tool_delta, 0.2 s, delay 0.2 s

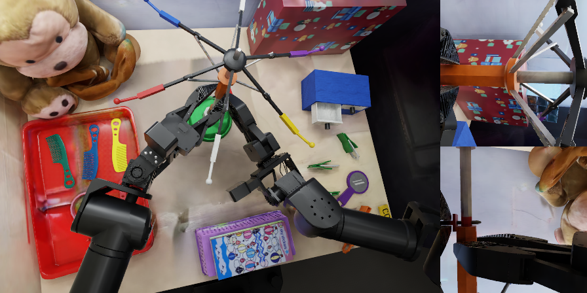R 118 542 221, -56 -10 82, 3 -99 -10, 5. L 89 512 223, 64 5 76, 76 0 -65, 22. Camera 731, 17 97 18, 99 -17 0

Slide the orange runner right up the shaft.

R500500500500500500495 L496500500500500500491
